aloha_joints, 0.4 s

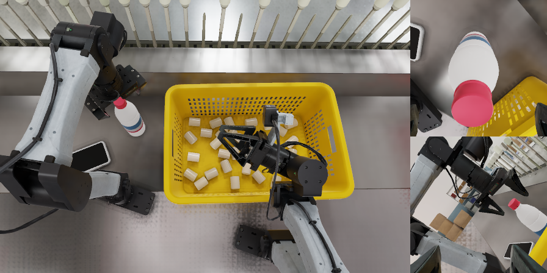R joints 19 62 21 61 -64 72, 192 -7 301, 9 98 15, 60 7 -80, 56. L joints 10 80 81 -90 -1 -52, 217 277 217, 2 2 -100, 89 -46 1, 98. Camera -1 -7 830, 31 7 -95, 32 -95 3
[0.180, 1.395, 1.417, -1.575, -0.016, -0.910, 1.00, 0.337, 1.074, 0.360, 1.066, -1.114, 1.257, 0.57]

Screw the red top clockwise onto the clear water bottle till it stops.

[0.223, 1.385, 1.401, -1.560, 0.027, -1.627, 1.00, 0.479, 1.283, 0.612, 0.789, -1.171, 0.713, 0.57]
